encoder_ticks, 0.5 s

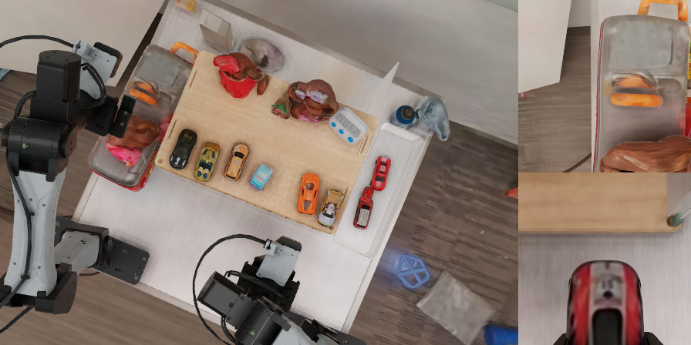R joints 79 56 41 -68 33 75, 118 -99 128, 55 0 -84, 3 -100 2, 29. L joints 13 76 97 -84 7 12, 274 273 313, 46 -2 -89, -1 -100 1, 97. Camera 181 -43 1567, 5 2 -100, 38 -93 0
2942,2690,2515,1277,2419,2900,29,2196,2918,3151,1097,2127,2184,97

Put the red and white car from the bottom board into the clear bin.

2455,2532,2697,1126,2234,2479,0,2196,2918,3151,1097,2127,2184,98
